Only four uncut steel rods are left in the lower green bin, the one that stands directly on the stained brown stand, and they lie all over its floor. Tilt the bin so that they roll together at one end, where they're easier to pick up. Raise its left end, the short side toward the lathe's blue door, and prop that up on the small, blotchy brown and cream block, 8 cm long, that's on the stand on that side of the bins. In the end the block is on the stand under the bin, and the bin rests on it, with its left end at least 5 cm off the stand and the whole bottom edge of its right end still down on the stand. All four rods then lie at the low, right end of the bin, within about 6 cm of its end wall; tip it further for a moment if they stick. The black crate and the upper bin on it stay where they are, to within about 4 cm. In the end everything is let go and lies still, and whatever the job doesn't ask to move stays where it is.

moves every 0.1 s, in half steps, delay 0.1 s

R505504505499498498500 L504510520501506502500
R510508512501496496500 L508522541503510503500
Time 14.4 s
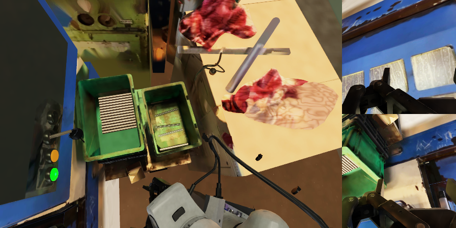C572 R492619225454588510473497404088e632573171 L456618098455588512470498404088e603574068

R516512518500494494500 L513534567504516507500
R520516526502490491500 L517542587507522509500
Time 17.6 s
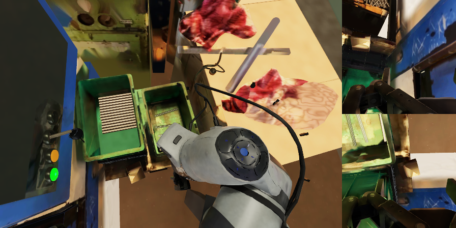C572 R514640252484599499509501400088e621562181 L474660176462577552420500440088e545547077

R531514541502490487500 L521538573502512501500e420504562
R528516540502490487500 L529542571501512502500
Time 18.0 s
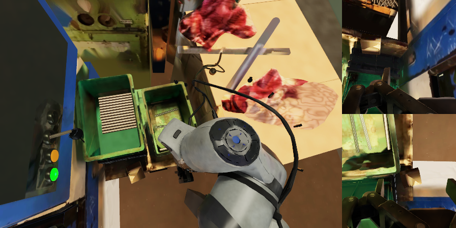C572 R518644256489599499514501401088e619560183 L477666187466576555416501446088e532547085

R528518538502490487500 L517532566499508502500
R525522537502490487500 L512532569499506504500
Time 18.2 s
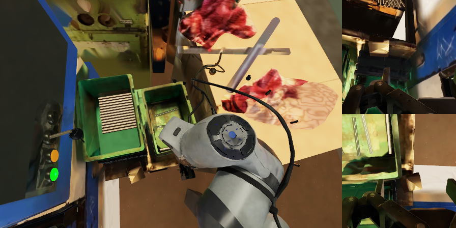C572 R520646258491600499517500401088e617559184 L480669192469577556414502450088e530548091

R523524537503490489500 L511536576499508504500
R521530538503490489500 L514540584499508504500
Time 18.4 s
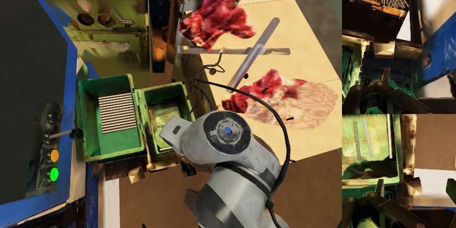C572 R521648259494600499518500402088e616558184 L482672197471577557412502452088e531548097

R516524535504492491500 L507536567497506505500e556524621
R513528532504494493500 L504546572496506507500e552534631
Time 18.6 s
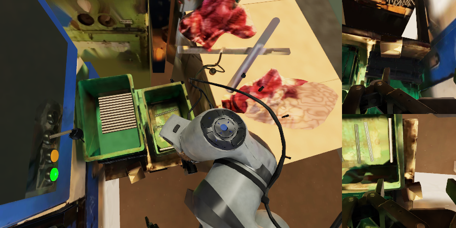C572 R523650261496600498520499402088e614557185 L484674202473577558411503454088e534549103

R513530530504494493500 L503556574496506507500
R512536528504492493500 L505562582497508505500
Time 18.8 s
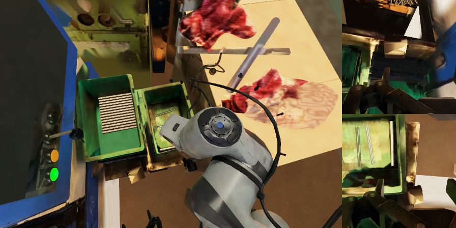C572 R523652262497600499521499402088e613556186 L485676207472577558411501455088e537551111

R510530522503494495500 L502554566499506502500
R507532517503494497500 L498556565498506501500
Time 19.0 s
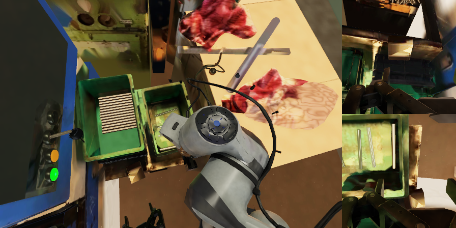C572 R524654264499600499522499402088e611555187 L486680212473577557410500457088e539554120

R504528513503494497500 L495552564500506500500
R505528509504494499500 L495548562502506499500
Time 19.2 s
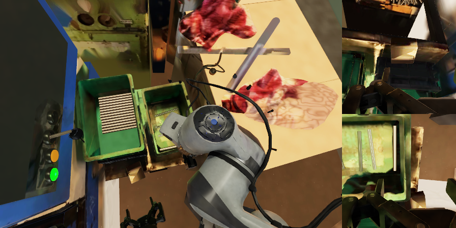C572 R525657265500600499523499403088e609555188 L487685217473578557409499458088e540558128

R504524507 L494542558502506499500
R502520508 L495536547
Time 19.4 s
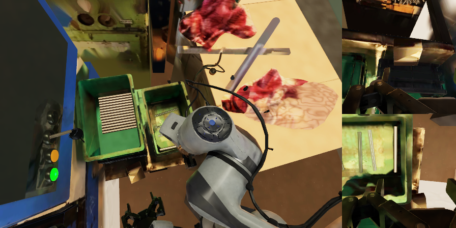C572 R525658265500600499523499403088e609554188 L486688220474578557409499459088e540560131

R502516508 L495530539
R502514508 L493524533
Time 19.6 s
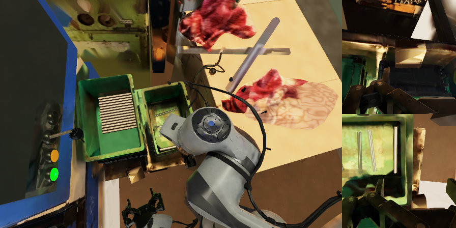C572 R525660265500600499523499403088e608554188 L486691223474578557408498460088e540563135

R502512506 L493520527e477522523
R502512506 L494518523e474518520
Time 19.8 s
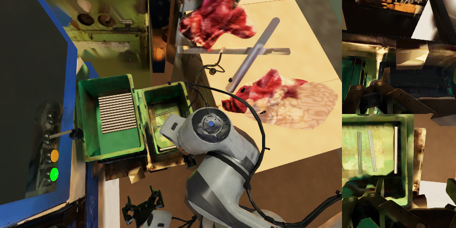C572 R525660265500600499523499403088e608554189 L486693224474578557408498460088e540565137

R502512506 L493516521
R502510506 L489512520
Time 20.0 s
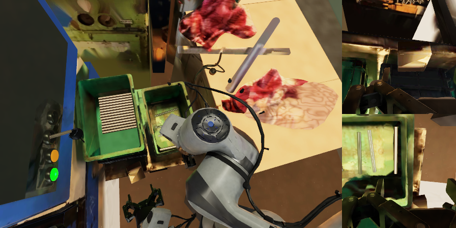C572 R525661265500600499523499403088e608554189 L486694226475579557408499460088e538566139

R502510506 L490510522
R502510506 L491508519
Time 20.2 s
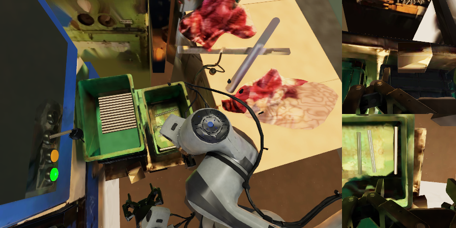C572 R525661265500600499523499403088e608554189 L486695226475579557408500460088e537567140

R502508506 L494506516
R502506506 L495502512
